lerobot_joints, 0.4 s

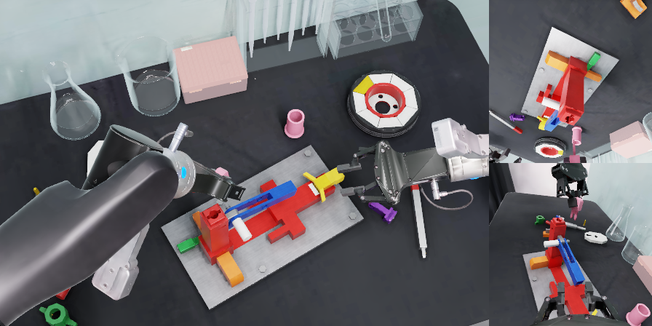R joints 72 53 -106 -64 72 -36 58, 472 -156 157, 14 96 -25, 98 -10 17, 26. L joints -91 35 92 -91 72 -56 -17, 492 32 208, 27 -41 -87, 72 69 -10, 12. Camera 93 86 1089, 42 -10 -90, -23 -97 0
{"right_j1.pos": 72.3, "right_j2.pos": 53.3, "right_j3.pos": -105.9, "right_j4.pos": -63.6, "right_j5.pos": 72.4, "right_j6.pos": -36.5, "right_j7.pos": 57.6, "right_grip.pos": 38, "left_j1.pos": -90.8, "left_j2.pos": 35.2, "left_j3.pos": 91.5, "left_j4.pos": -90.5, "left_j5.pos": 72.2, "left_j6.pos": -55.5, "left_j7.pos": -16.7, "left_grip.pos": 18}

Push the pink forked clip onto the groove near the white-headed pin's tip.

{"right_j1.pos": 72.3, "right_j2.pos": 53.3, "right_j3.pos": -105.9, "right_j4.pos": -63.6, "right_j5.pos": 72.4, "right_j6.pos": -36.5, "right_j7.pos": 57.6, "right_grip.pos": 36, "left_j1.pos": -103.6, "left_j2.pos": 16.1, "left_j3.pos": 111.6, "left_j4.pos": -72.5, "left_j5.pos": 106.0, "left_j6.pos": -56.5, "left_j7.pos": 30.9, "left_grip.pos": 0}
